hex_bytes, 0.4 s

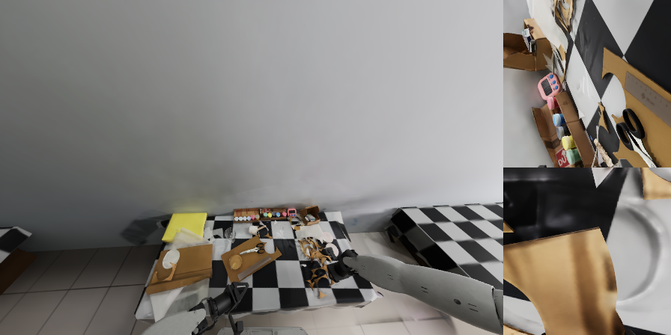R 424 898 200, -5 100 -3, 97 5 23, 32. L -27 804 135, 76 43 49, -37 90 -23, 31. Base. Camera 973, 0 64 77, 100 0 0

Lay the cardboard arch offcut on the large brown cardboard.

87259F7C88CE7EA75FB5981F6FE8DE86282E820A4D800800800
